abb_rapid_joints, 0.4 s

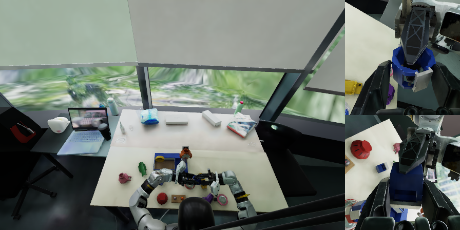R joints -42 -53 23 8 28 -47 70, 261 -48 195, 0 97 -26, 50 23 84, 28. L joints -54 44 -29 -5 -83 48 -36, 258 -44 198, -4 -99 -12, -86 -2 52, 40. Camera -73 66 1016, 70 4 -71, 6 -100 0
T_ROB_R: MoveAbsJ [-42.3,-53.2,23.1,8.4,27.7,-46.8,70.3], vmax, fine, tool0;
T_ROB_R: g_MoveTo 28.2;
T_ROB_L: MoveAbsJ [-53.6,44.2,-28.9,-4.6,-82.7,48.3,-35.7], vmax, fine, tool0;
T_ROB_L: g_MoveTo 39.7;

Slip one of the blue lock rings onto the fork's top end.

T_ROB_R: MoveAbsJ [-42.4,-53.2,23.1,8.4,27.7,-46.8,70.3], vmax, fine, tool0;
T_ROB_R: g_MoveTo 38.3;
T_ROB_L: MoveAbsJ [-53.8,44.2,-29.1,-4.8,-82.4,48.3,-35.8], vmax, fine, tool0;
T_ROB_L: g_MoveTo 0.0;
